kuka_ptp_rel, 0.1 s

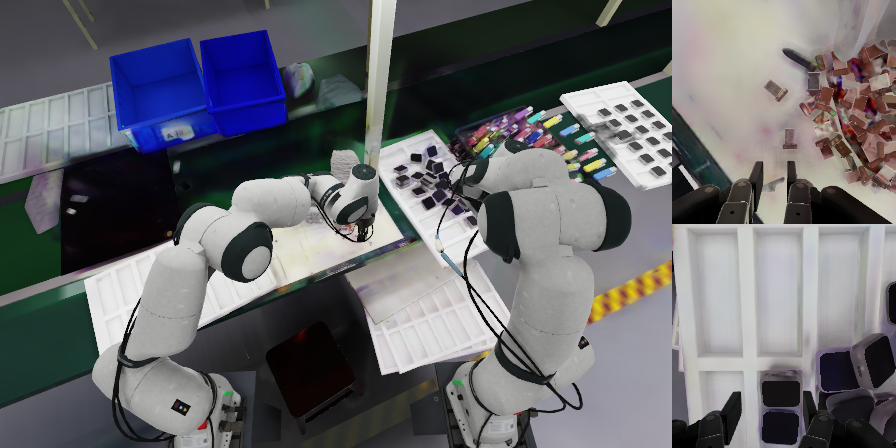R joints 22 23 -32 -127 22 146 -140, 541 -491 87, 2 0 -100, 92 39 2, 55. L joints -28 49 -18 -89 15 135 -128, 510 -99 31, -3 -4 -100, 97 -22 -2, 24. Camera -104 3 1147, 52 0 -86, -4 -100 -2

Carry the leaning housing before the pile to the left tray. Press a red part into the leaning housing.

R: PTP_REL {A1 -0.13, A2 0.11, A3 0.07, A4 0.08, A5 0.07, A6 0.02, A7 -0.10}
R: GRIP(55.6)
L: PTP_REL {A1 -0.02, A2 0.15, A3 0.01, A4 0.18, A5 -0.02, A6 -0.05, A7 -0.02}
L: GRIP(23.9)
